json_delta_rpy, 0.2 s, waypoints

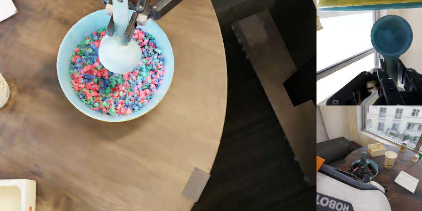R 546 -1 154, 62 78 6, -79 61 6, 21. Camera 571 235 816, -6 -18 -98, -95 31 0

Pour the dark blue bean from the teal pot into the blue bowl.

{"arm": {"position": {"x": 10.3, "y": 0.6, "z": 3.1}, "rotation": {"roll": 0.7, "pitch": -4.3, "yaw": 2.3}, "grip": 0.00}}
